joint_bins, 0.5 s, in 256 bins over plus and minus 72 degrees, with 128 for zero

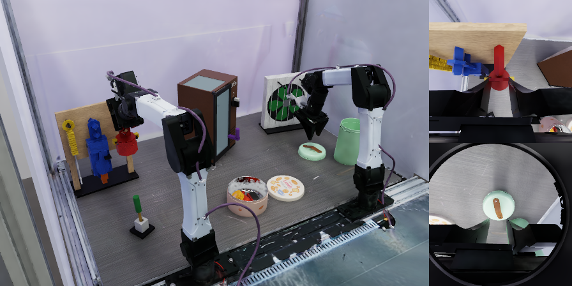R joints -10 106 84 -57 -4 -19, 350 -367 88, 20 3 -98, 17 -99 1, 45. L joints 7 94 89 -26 4 2, 477 355 254, 85 4 -53, 5 -100 1, 38. Camera -624 606 853, 75 -40 -52, -47 -88 0

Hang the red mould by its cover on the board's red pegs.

128 128 128 128 128 128 130 128 128 128 128 128 128 0
